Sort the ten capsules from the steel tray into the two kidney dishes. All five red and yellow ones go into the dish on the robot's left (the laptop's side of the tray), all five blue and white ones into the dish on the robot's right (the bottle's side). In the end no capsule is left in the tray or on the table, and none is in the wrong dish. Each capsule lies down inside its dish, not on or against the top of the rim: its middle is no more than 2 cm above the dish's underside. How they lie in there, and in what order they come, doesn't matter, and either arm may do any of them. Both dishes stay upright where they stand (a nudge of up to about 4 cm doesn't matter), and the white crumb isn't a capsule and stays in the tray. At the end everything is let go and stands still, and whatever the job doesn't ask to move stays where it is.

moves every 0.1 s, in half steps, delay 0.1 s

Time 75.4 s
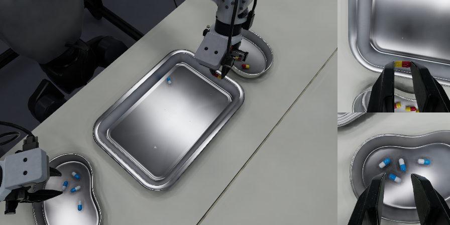C564 R449629279559580514522501402030e388586299 L525626335496596473417512555018e506578386

R502500506 L498502504
R502500506 L498502504
R502500506 L498502504
R502500506 L498502504
R502500506 L498502504
R501500504 L498502504
L498502504
L498502504
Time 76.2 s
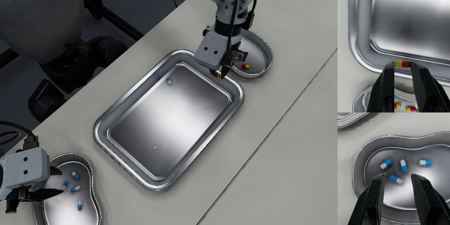C564 R450629280559579515522502403030e388586299 L525626335496596472417513555018e506578386

L497502503
hold
hold
hold
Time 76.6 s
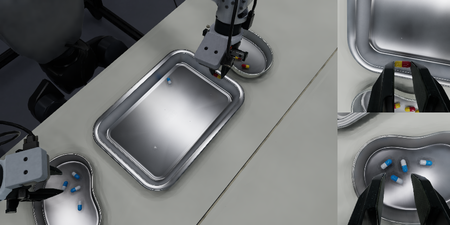C564 R450629280559579515522502402030e388587298 L525626336496596472417512554018e506578386

R512496513501494499500 L504502504499494501500
R523496525501486499500 L511500509496488504500
R539496543504474499500 L519500512491480505500
R544500555504466499500 L523498514488474505500
R545504559503462500500 L526498514488472505500
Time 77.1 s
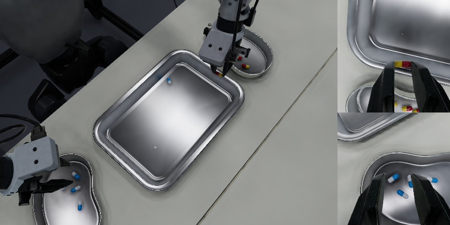C564 R455627285560577522532503405030e391587297 L526627337495595470413511548018e506579388

R545508559501462501500 L526498514487472503500
R545510559501462501500 L528498513486472505500
R543510558501462501500 L526498514486472505500
R542510556501462501496 L528496513486472505500
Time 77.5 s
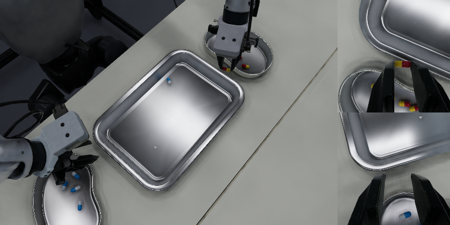C564 R465627296555575538553504415030e399590294 L531627341498593462405511531018e506580392

R544510555501464501500 L529496514487472506500
R545512554501464501500 L527498516487472506500
R545512554500464500500 L529498517488470505500
R546512552500464500500 L529498517487470503500
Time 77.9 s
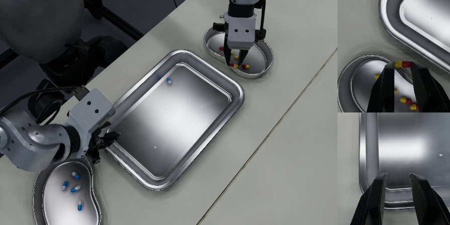C564 R474627307546573551571504430027e410593293 L535627343502590456401509514018e505581394

R545510554500462500500 L527498516486472505500
R546510552499462499500 L527498516486472505500
R545512551499462499500 L527498516487472506500
R547512550499464499500 L529498517488472505500
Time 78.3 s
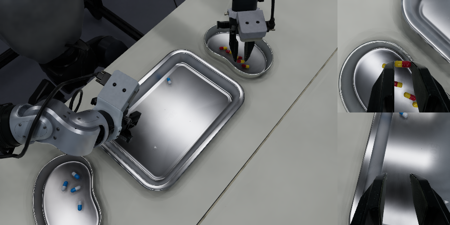C564 R483628317534571562585504448027e422594294 L539628346507586450400506496018e504582397

R547510550499464499500 L530498519488470505500
R530508527497476500500 L520498514491480502500
R527510524496478498500 L519498512491482502500
R528508526496478498500 L518498514494484502500
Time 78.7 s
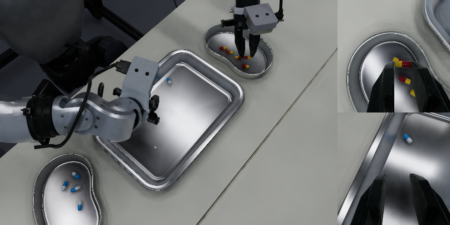C564 R490629325523569568593504465027e434594299 L543628348512583446402502481018e504583398

R532504533497474497500 L518500514493482504500
R518504514496484498500 L511500509496488501500
R515506511496490498500 L509500508497492500500
R515504514494494500500e522482507 L509500508
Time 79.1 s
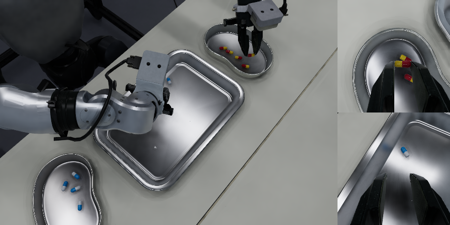C564 R494630330517568571597503475027e441593302 L545628350516581444404500473018e504583399

R517502517494494500500e524480508 L509500508
R515502516 L509500508
R513502515 L508500506
R513500515 L507502505500500500500
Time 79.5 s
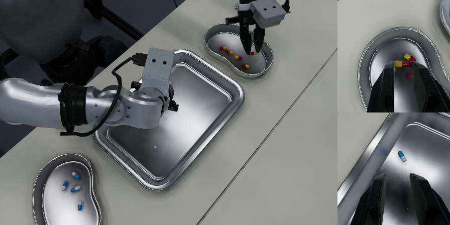C564 R496631332515569571597503477027e444592304 L547627351516581443404499471018e504583399

R515498514499496499500 L505504506
R515498514 L504504504
R509498508
R505496503
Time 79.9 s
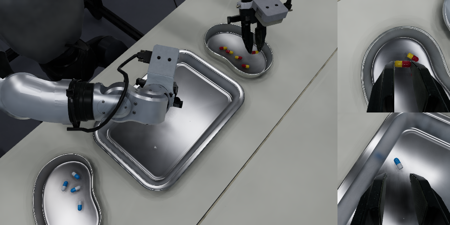C564 R498632334515569571597503477027e446592306 L548627351516580442405498470018e504583399

R503496503
R503496503
R503496503
R503496503
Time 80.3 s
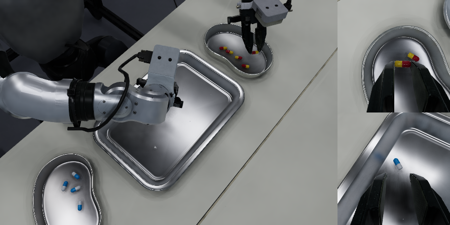C564 R499632334515569571597503477027e446592306 L548628351516580443404499471018e504583398

R503496503
R503496503
R503496503
R503496503
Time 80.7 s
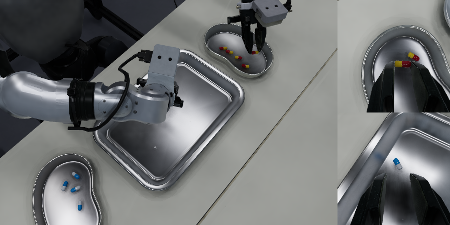C564 R499631334514569571597503478027e446591306 L548628351516581443404499471018e504583398

hold
hold
hold
R502504506496490496500 L500510500
R505508512493484493500 L500520500
